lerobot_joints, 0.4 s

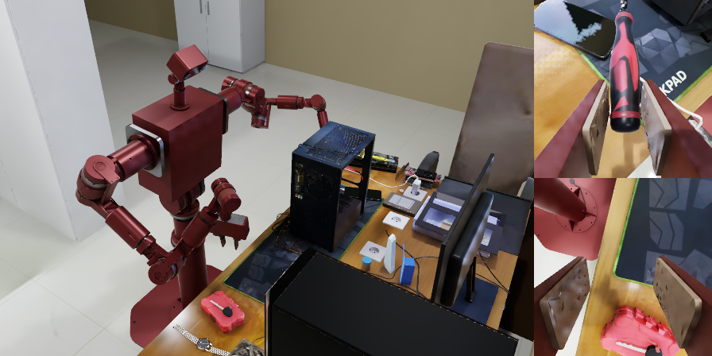R joints 152 -93 -119 -95 50 135 -46, 320 -116 156, -5 17 -99, 96 27 0, 40. L joints 90 43 -110 -85 -85 72 61, 340 644 92, 53 -46 -71, -64 -77 1, 19. Base. Camera 1115 -1093 1292, -45 69 -56, 84 55 0
{"right_j1.pos": 152.4, "right_j2.pos": -93.1, "right_j3.pos": -119.3, "right_j4.pos": -94.8, "right_j5.pos": 49.7, "right_j6.pos": 135.4, "right_j7.pos": -45.6, "right_grip.pos": 54, "left_j1.pos": 90.2, "left_j2.pos": 42.9, "left_j3.pos": -109.6, "left_j4.pos": -85.5, "left_j5.pos": -84.9, "left_j6.pos": 71.8, "left_j7.pos": 60.7, "left_grip.pos": 25, "forward.pos": 0.0, "left.pos": 0.0, "turn_left.pos": 0.0}

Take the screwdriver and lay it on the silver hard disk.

{"right_j1.pos": 152.4, "right_j2.pos": -93.1, "right_j3.pos": -119.3, "right_j4.pos": -94.8, "right_j5.pos": 49.8, "right_j6.pos": 135.4, "right_j7.pos": -45.6, "right_grip.pos": 54, "left_j1.pos": 82.7, "left_j2.pos": 46.9, "left_j3.pos": -99.0, "left_j4.pos": -92.5, "left_j5.pos": -60.4, "left_j6.pos": 58.6, "left_j7.pos": 24.3, "left_grip.pos": 0, "forward.pos": 0.0, "left.pos": 0.0, "turn_left.pos": 0.0}
